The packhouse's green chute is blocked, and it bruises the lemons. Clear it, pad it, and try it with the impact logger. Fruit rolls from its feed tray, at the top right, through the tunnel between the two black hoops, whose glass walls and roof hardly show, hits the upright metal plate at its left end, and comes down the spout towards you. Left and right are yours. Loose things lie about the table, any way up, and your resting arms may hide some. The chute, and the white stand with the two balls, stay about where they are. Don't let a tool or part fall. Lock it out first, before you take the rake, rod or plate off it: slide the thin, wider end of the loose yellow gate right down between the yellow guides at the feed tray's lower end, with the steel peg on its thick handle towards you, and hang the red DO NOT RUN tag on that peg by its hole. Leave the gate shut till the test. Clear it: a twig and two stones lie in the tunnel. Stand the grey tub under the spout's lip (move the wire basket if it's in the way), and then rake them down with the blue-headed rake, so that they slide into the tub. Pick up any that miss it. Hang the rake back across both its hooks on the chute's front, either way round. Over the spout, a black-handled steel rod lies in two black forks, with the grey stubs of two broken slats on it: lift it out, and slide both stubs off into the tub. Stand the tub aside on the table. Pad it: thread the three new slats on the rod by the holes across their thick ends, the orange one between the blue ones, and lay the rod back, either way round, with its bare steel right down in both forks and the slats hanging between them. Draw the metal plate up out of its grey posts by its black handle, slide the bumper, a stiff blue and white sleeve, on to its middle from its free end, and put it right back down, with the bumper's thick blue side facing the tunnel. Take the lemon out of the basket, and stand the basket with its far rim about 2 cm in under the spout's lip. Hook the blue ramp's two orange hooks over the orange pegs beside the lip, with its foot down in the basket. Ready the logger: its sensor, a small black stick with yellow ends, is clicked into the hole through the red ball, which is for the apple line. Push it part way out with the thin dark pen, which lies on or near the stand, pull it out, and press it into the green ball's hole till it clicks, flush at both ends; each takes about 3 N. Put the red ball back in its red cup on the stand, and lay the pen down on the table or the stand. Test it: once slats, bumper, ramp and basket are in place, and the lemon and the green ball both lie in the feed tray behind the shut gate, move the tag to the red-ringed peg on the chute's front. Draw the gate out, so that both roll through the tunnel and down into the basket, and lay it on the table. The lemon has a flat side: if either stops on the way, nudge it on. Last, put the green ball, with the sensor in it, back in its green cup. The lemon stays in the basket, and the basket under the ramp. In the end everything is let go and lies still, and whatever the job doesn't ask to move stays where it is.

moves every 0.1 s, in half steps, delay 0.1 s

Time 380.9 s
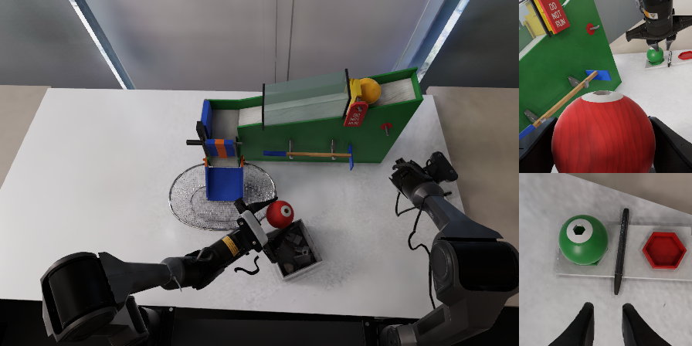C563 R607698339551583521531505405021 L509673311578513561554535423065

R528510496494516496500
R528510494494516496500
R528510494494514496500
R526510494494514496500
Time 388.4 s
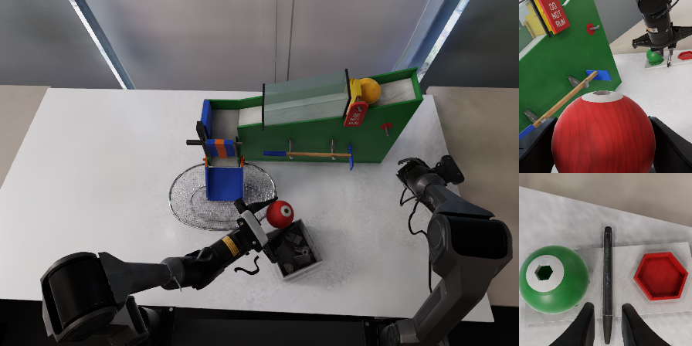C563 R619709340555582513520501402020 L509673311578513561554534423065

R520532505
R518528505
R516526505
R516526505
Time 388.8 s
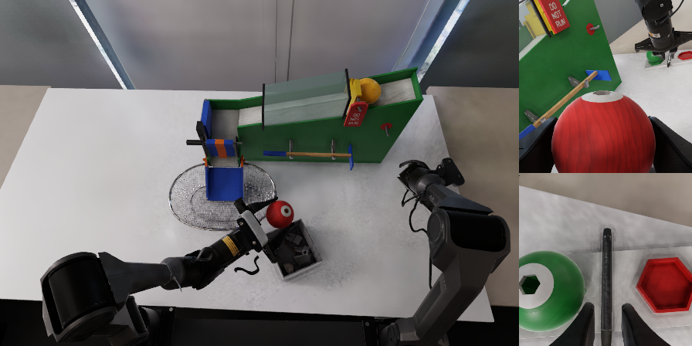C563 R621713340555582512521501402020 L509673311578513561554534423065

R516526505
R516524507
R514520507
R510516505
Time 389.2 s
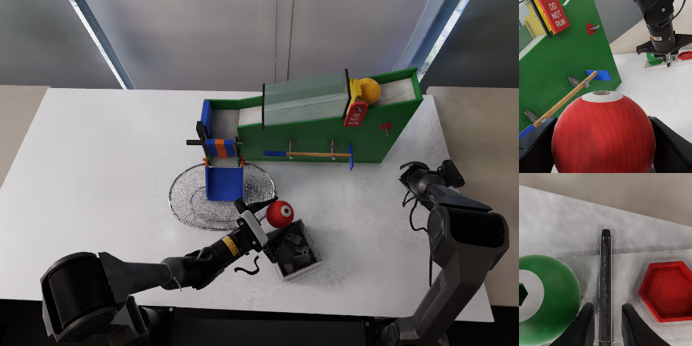C563 R623715340555583512521501402020 L509673311578513561554534423065

R508512506
R506512506
R506510506
R506510506502500500480
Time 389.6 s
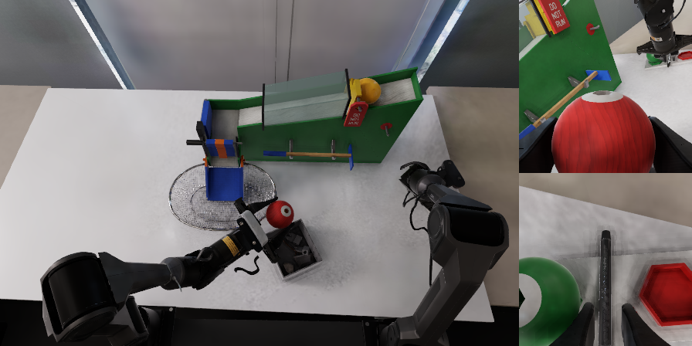C563 R623715340555582512520501402020 L509673311578513561554534423065

R504508506502500500480
R502506502500500500493
R500504500
R500504498
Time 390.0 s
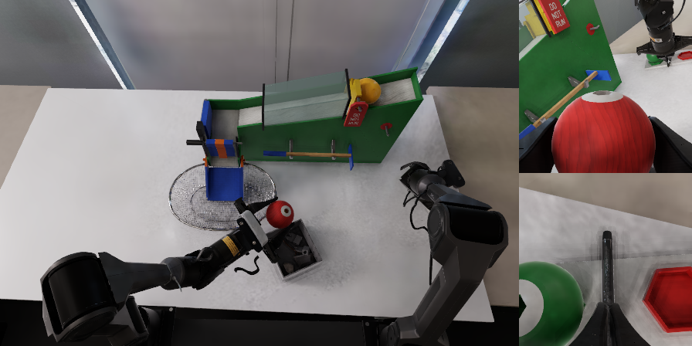C563 R624716341555582513520502402003 L509673311578513561554534423065

R500504498
R500504496
R500504496
R500504496
R500502496
R500502496
R500502498
R500502498
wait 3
R500472498 L501498510512506507490
R498442496 L501494518525512517490
R500444496 L503494516523510515490
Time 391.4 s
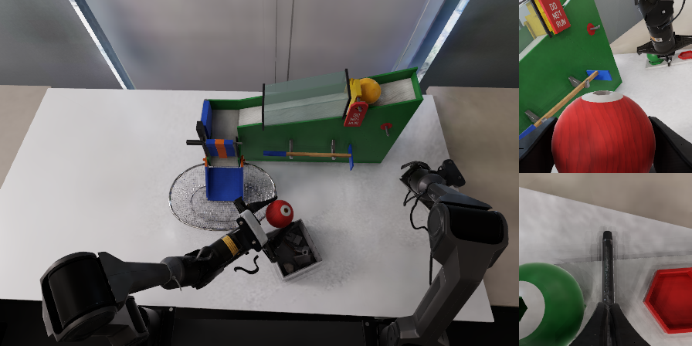C563 R623715340554583511520500402003 L508673312579513560552539424065

R482430495504490498498 L507494516525514517490
R464422494506478498498 L507496518525514521490
R461432492504478498498 L505500518523512519490
R443444487502470500498 L505502518525514521490
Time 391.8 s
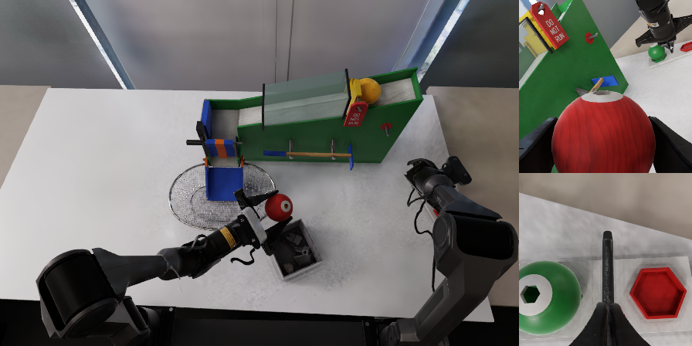C563 R620706339553583515526501403003 L508671315582511556542554427065

R429452482502462500498 L505502520527516522490
R437460486502466500498 L505502518523512521490
R433460488504462502498 L505504518525514523490
R427458486506458502498 L503504522525514523490
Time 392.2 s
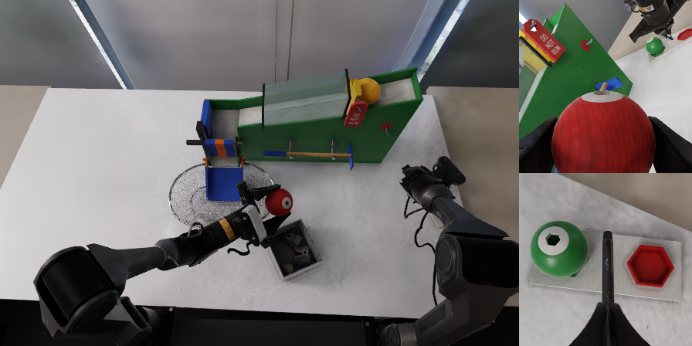C563 R611701336549584522542500409003 L508670318585512552532567432065

R437462486506464502498 L503504520521512521490
R433460486506462502498 L505504520523512521490
R425456484504460502498 L503504522527512522490
R437462486504466502498 L501506520523512521490
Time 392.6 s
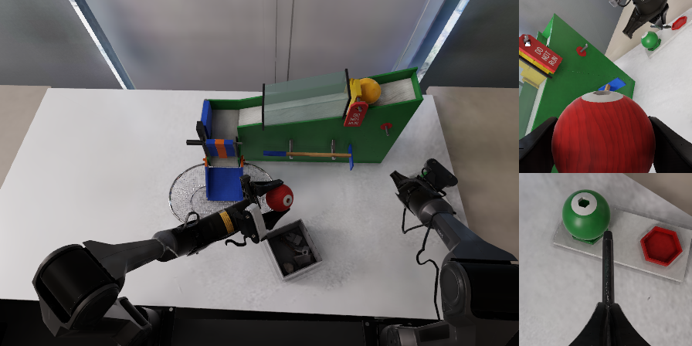C563 R601697332542585532559501419003 L509670321587513547520578441065

R433462484504462502498 L501506522525512523490
R425460480504458502498 L501506524526514525490
R437464484506464500498 L501506520523510521490
R431462484506462502498 L501506522523512521490
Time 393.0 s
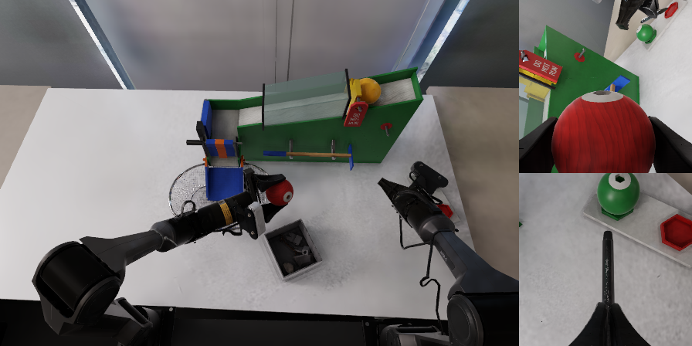C563 R590692329534586539573502432003 L508669324589516542507587452065

R425458480506460502498 L501506524527512522490
R437462482504464502498 L501506522523510521490
R433462480504462502498 L499506524523510521490
R430462474502460502498 L500504526525512523490
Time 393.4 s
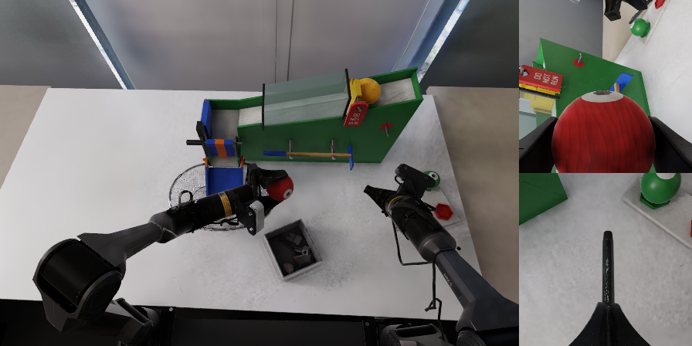C563 R578687326523586546586504449003 L509668327591519538494594466065

R440468476502468500498 L499506524521510521490
R436466474502464500498 L499506524523510523490
R432464470502462502498 L498506526528512524490
R442468473502466500498 L498506526523508521490
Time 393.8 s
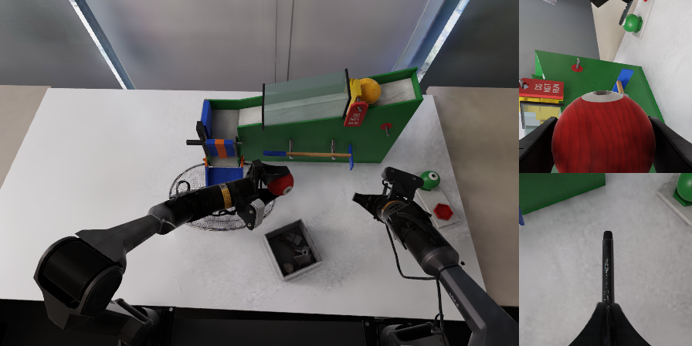C563 R567683323512586549594506466003 L509667330591524534483596480065

R438466472502464502498 L497508518513504513490
R430462470504460502498 L499510512504500508490
R440464476504466502498 L499510510
R436460476504464502498 L497510512
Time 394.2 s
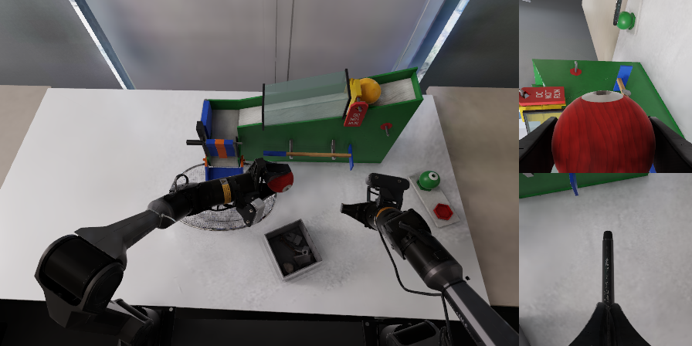C563 R558680318503587549598506483003 L509667331591525533479597484065

R430454476506462502498 L497508512
R439456480506466504498 L499506510
R435454478506464504498 L498504506
R428452474506460504498
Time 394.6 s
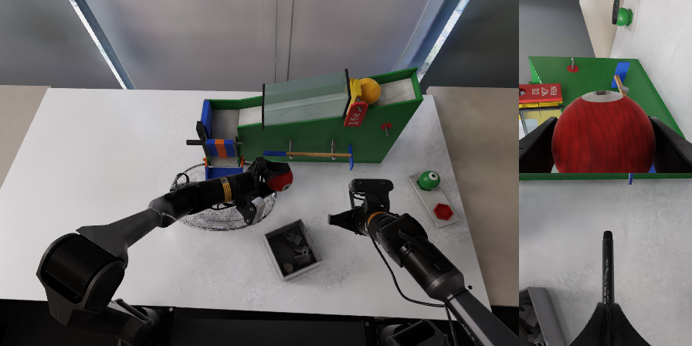C563 R547676314492587548600507503003 L508668333590526534478596484065

R439456478506466504498
R434454476506466506498
R428450472506462506498
R438454476506466504498
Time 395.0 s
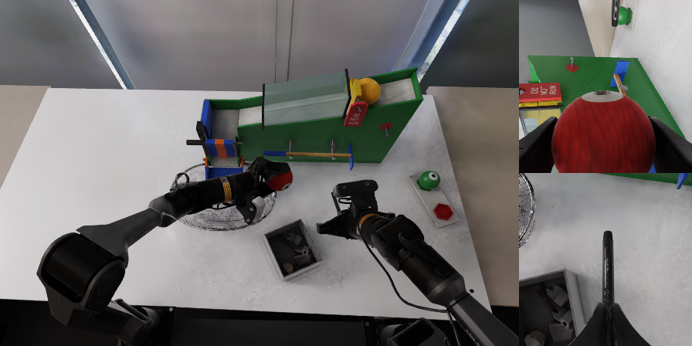C563 R536671311482587545597509522003 L508668333590526534478596484065

R443456477506468504498
R447460479506470504498
R449462479504470504498
R455466481504474504498
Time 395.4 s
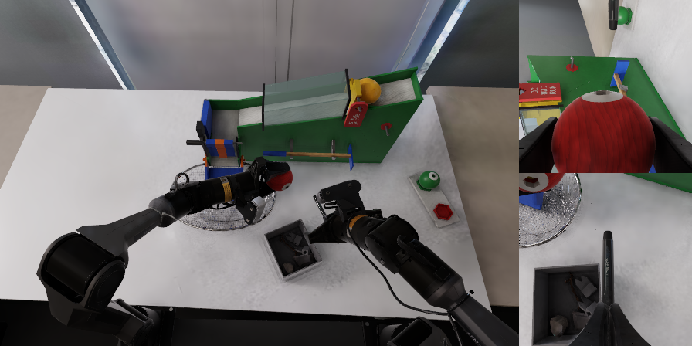C563 R528667307474586543592510537003 L508668333590526534478596484065

R461474490504480504498
R466480498504486504498
R470482504504488502498
R474480504504490502498
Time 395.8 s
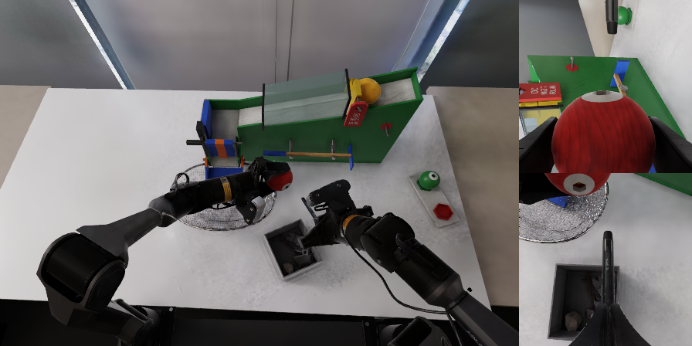C563 R524666307470586541590510543003 L508668333590526534478596484065

R476480503504490502498
R476482503504490504498
R476482503502490504498
R480484501504492502498
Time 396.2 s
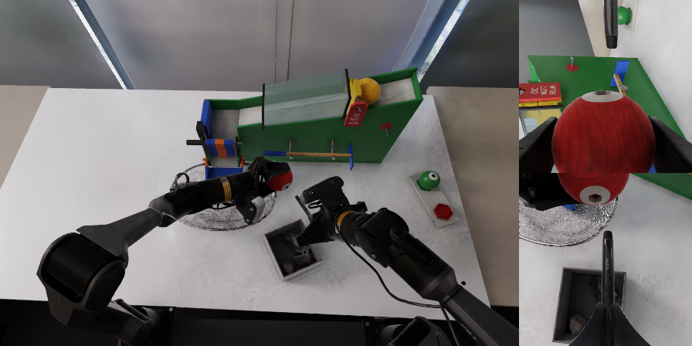C563 R521665308468586539588511547003 L508668333590526534478596484065

R486484501504494502498
R492486498
R494486498
R494486498
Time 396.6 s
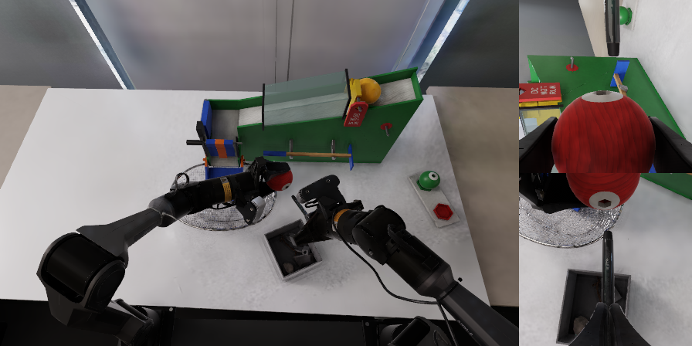C563 R520665308468586539587511548003 L508668333590526534478596484065

R494486498
R496488498
R498492498
R500494500
R500494500
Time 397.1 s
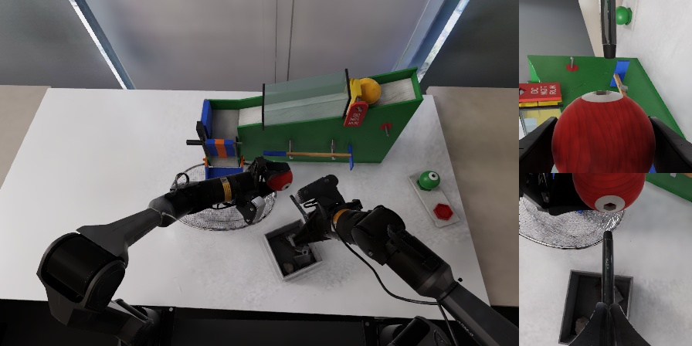C563 R519664308467586539587511549003 L508668333590526534478596484065

R500494500
hold
hold
hold
hold
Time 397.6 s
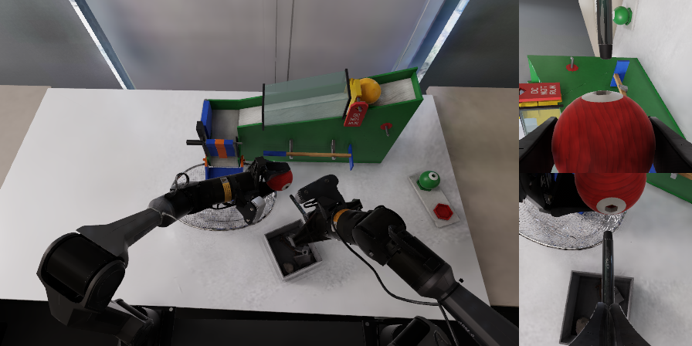C563 R519663308467586540587511549003 L508668333590526534478596484065

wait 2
R500500506502500498498
R497500512504500496498
R495500516504500494498
R493502518504500494498
R495506516
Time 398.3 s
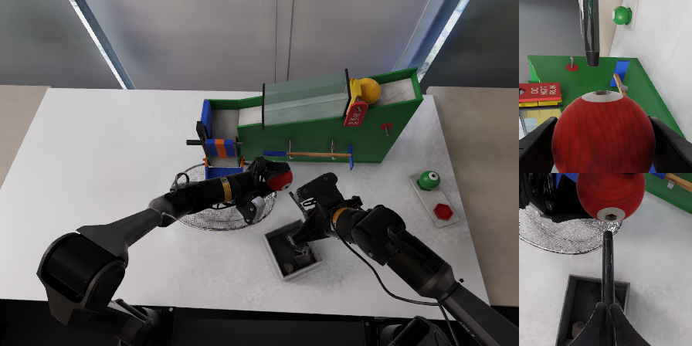C563 R518661309468585542586507551003 L508668333590526534478596484065

R497510510
R498510506
R498510504
R498510504
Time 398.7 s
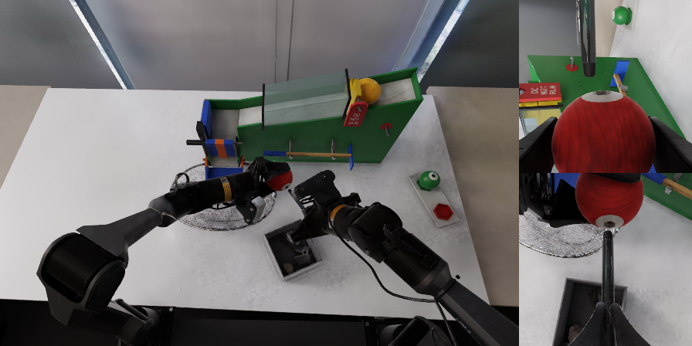C563 R518661310468585543586506551003 L508668333590526534478596484065

R498510504
R498508502
R500504502
hold
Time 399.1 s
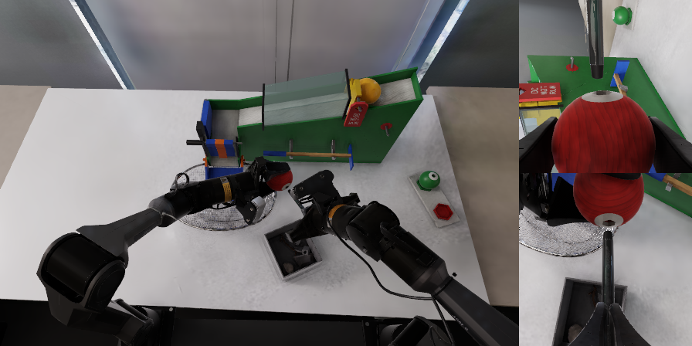C563 R518663311469586542586506550003 L508668333590526534478596484065

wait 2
R496502504
R494504508502500498498
R496502508
R496498506
R495496510
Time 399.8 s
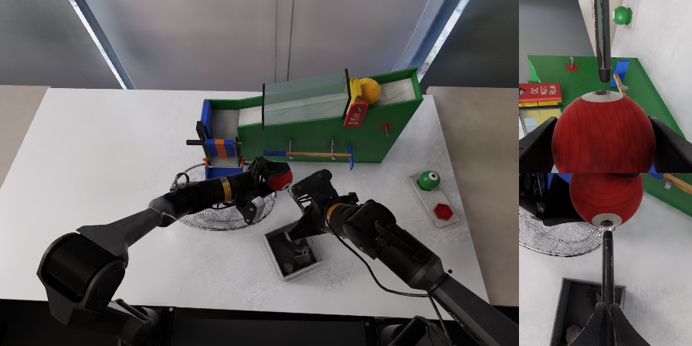C563 R518664311471586542586505550003 L508668333590526534478596484065

R491498517
R489498521
R485498523
R485496523
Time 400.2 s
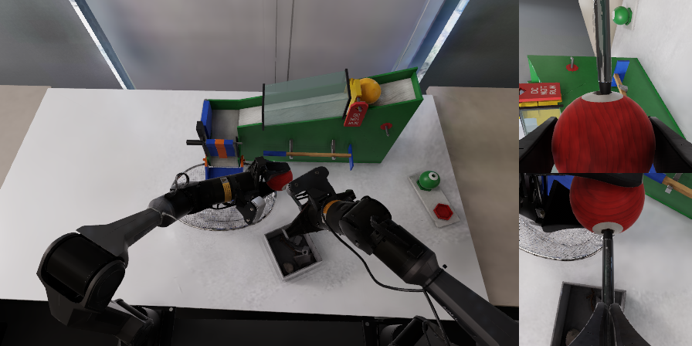C563 R516664314471586542586505550003 L508668333590526534478596484065

R487496523
R491496519
R491496517 L506500494
R491494519 L508498492
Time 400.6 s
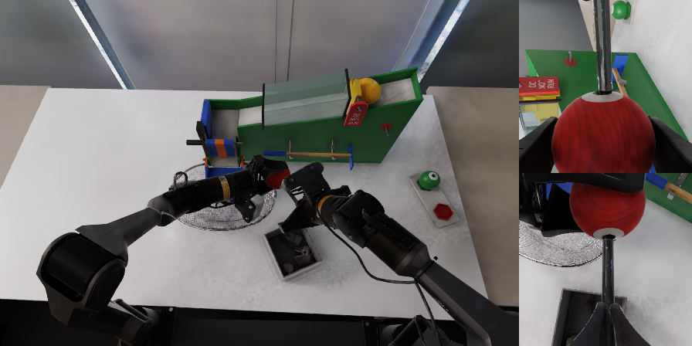C563 R515664316471587541586505550003 L507669334589527536477596483065

R491494521 L507496490
R489494521 L506496492
R489494521 L504496494
R489494519 L502496496
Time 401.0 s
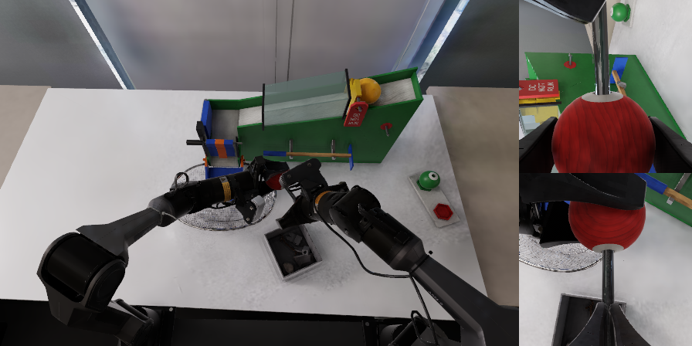C563 R514664318472587541587504550003 L508668333590527535477596484065

R493496514
R495496510
R496496508
R496494506
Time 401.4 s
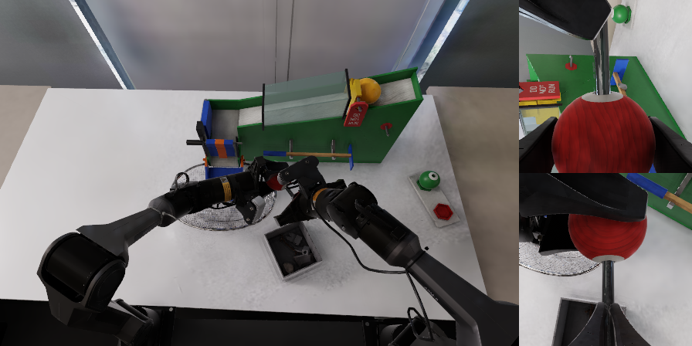C563 R513664319472587541586504550003 L508668333590527534478596484065

R496494506
R496496506
R496496506
R498496504
L496504504
L496504504
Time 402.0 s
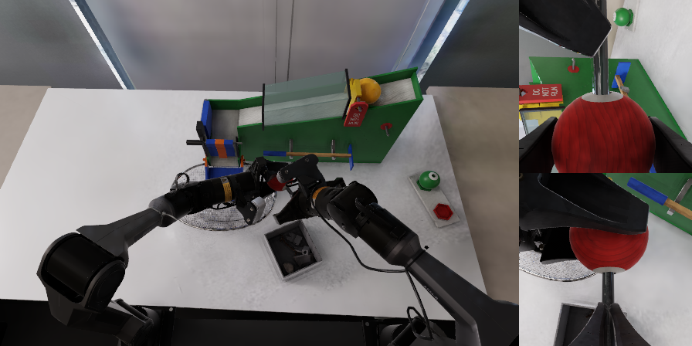C563 R512663320470585543586505550003 L509668332591526534478596484065

L496504504
L496504504
L496504504
L496504504
L496504504
L498504502
hold
R513500479
R524500459
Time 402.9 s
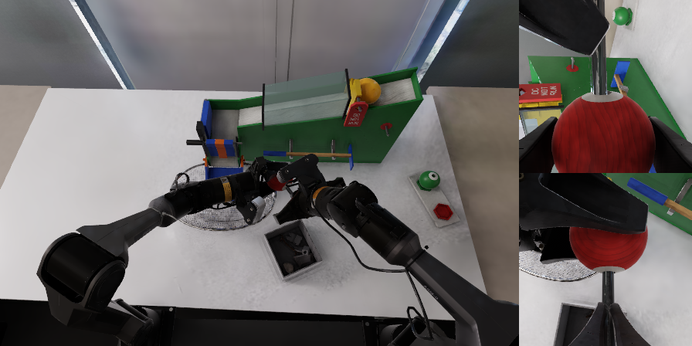C563 R512663320470585543586505550003 L508668333590526534478596484065

R533500444
R536500438
R542506439502502498498
R553512441504504496498
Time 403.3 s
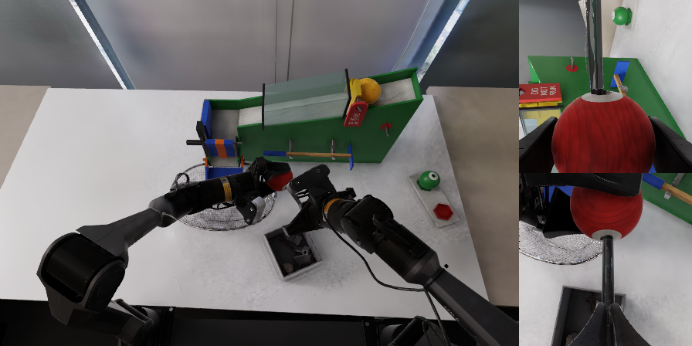C563 R518663311470585543586505550003 L508668333590526534478596484065

R558532472512506491498
R560546506517508487498
R560554530525508486498
R540534528520506493498
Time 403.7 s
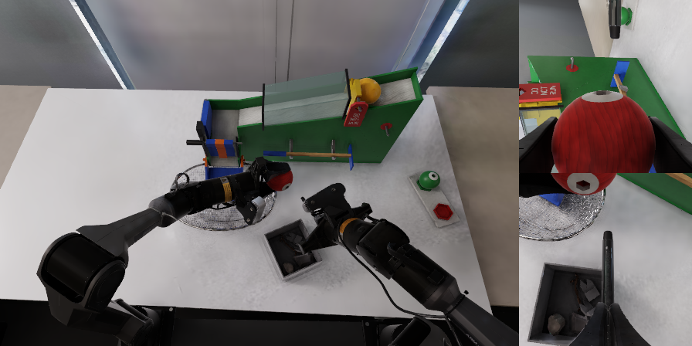C563 R528670309477584549588496548003 L508668333590526534478596484065

R539536524522502493498
R543544521523498491498
R551558521525496488498
R535538514518496493498
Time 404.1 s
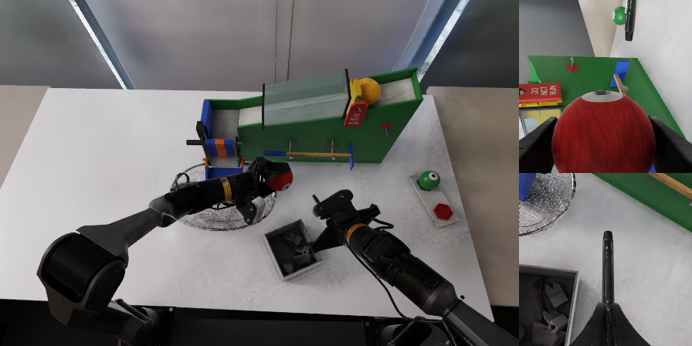C563 R537679313483579559587484547003 L508668333590526534478596484065

R531538514514496495498
R535546516512496497498
R543562517510494495498
R531552510506494496498
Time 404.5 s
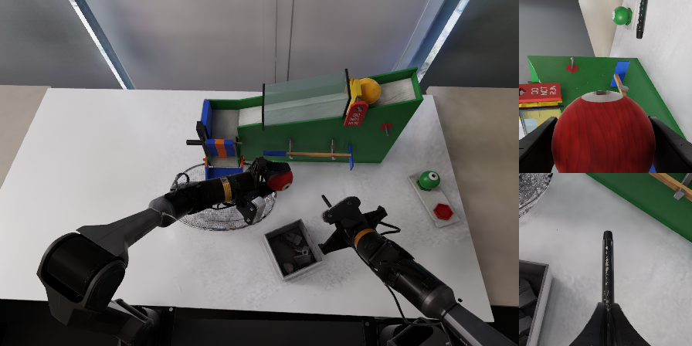C563 R542685315484576563587481546003 L508668333590526534478596484065

R531554508500494498498
R535560510496496500498
R543574511496500498498
R528554506
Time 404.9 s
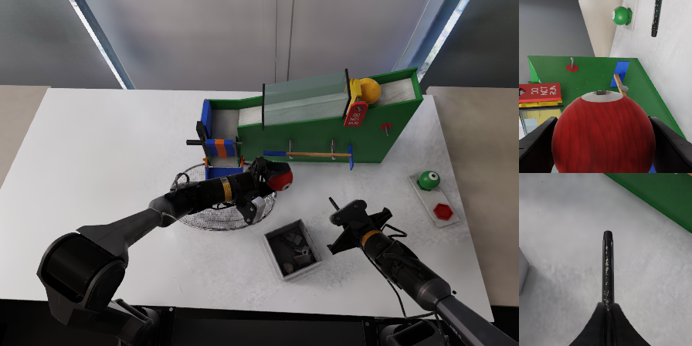C563 R549696317484577562586480547003 L508668333590526534478596484065

R512528501
R502510498
R500506496
R500508494
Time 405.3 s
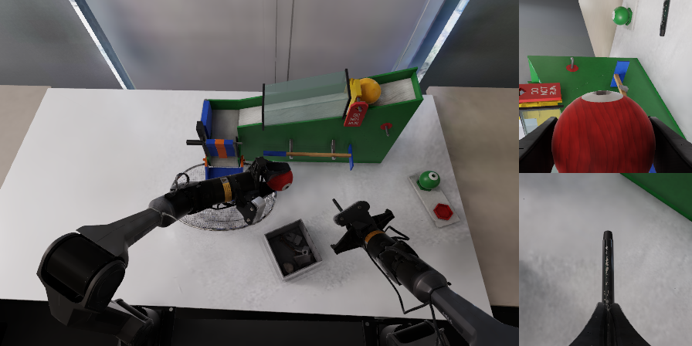C563 R550697318484577562586480547003 L508668333590526534478596484065

R500508494
R500506496
R500504498
hold
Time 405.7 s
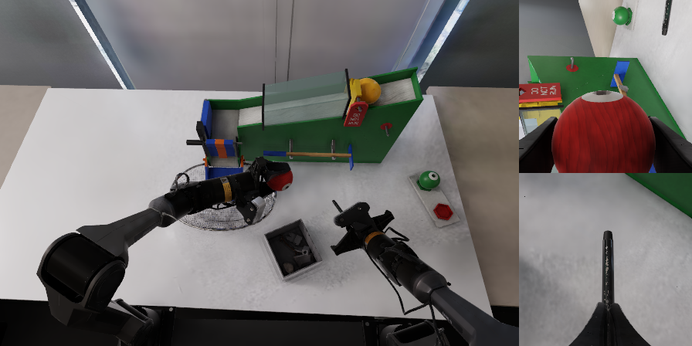C563 R550698317484577562586480547003 L508668333590526534478596484065

hold
hold
hold
R518512503496514506498
R534524504491528513498
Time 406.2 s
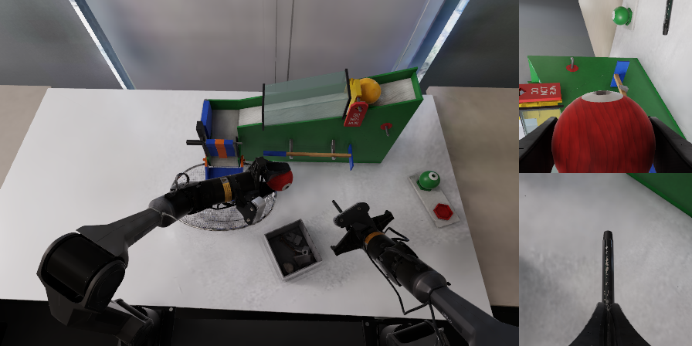C563 R551698317485577562586480546003 L508668333590526534478596484065

R546532505489538517498
R548534505489542519498
R550532503491542519498
R552532503491542519498
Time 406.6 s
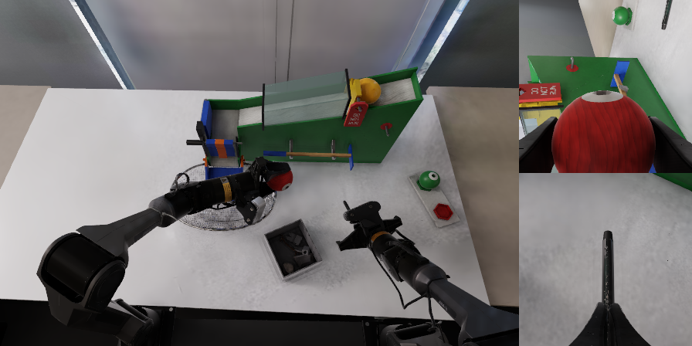C563 R559704318491580559595490528003 L508668333590526534478596484065

R554532499493544516498
R552528497493542516498
R538520498497530510498
R528520498496522506498
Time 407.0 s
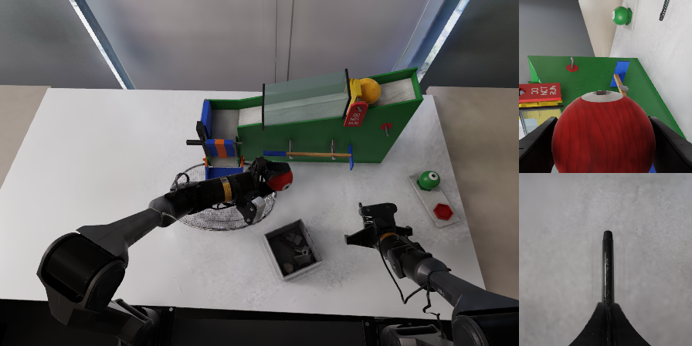C563 R568709318498582557600499505003 L508668333590526534478596484065

R520522499498518506498
R520522499498516504498
R518520499498512504498
R514514499500510502498
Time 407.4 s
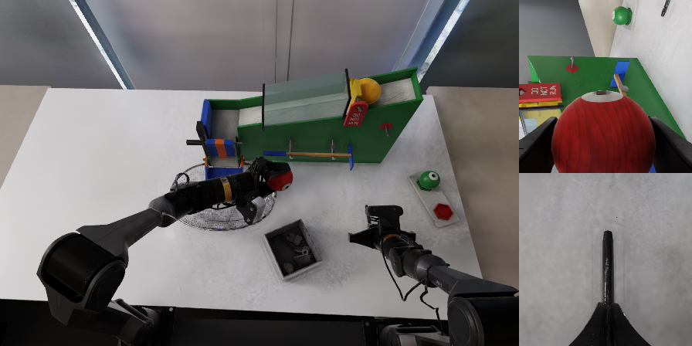C563 R571712318500583556600501498003 L508668333590526534478596484065

R508514500500506502498
R502516498
R500518500
R498516500
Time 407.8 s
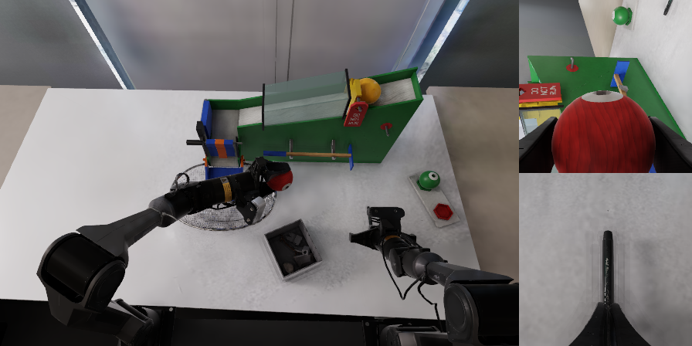C563 R572715317501583556600502496003 L508668333590526534478596484065

R498508500
hold
R498500500500498500514
R498502498500498500512
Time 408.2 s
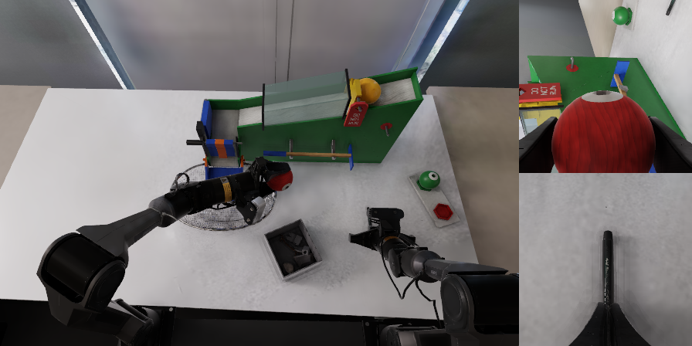C563 R572716318501583556600502495006 L508668333590526534478596484065

R498502498500500500508
hold
hold
hold
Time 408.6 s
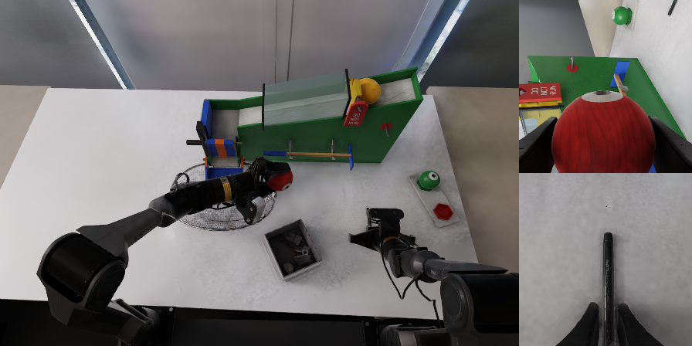C563 R572716317501583556600502495014 L508668333590526534478596484065

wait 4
R499474484 L507502490512508503490
R500448468 L515504477525516509490
R500450466 L515504477525516509490
R499446486498508506512 L520502473524520507490
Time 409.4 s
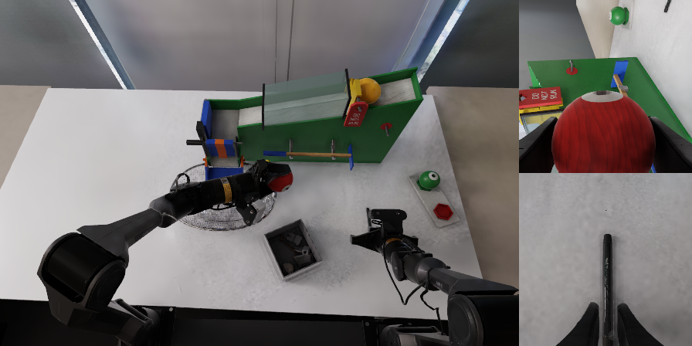C563 R572710315501582557600502496014 L509669332591527533474596494065

R496434508499516510512 L520500469526520506490
R495426520501518514506 L520502469527522508490
R490416531503518518500 L520502469527522508490
R484414533503518520500 L520502469527522508490
